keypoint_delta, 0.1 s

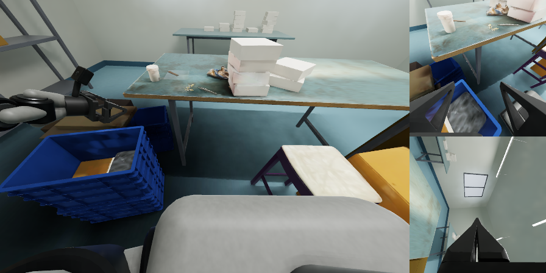R 508 -169 524, 45 -23 87, -16 -97 -17, 0. L -322 262 391, 45 50 74, 85 1 -52, 89. Base. Camera 304, 1 73 69, 100 -2 0

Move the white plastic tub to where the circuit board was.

R500500500 L500500500504500498497500502 B510500500
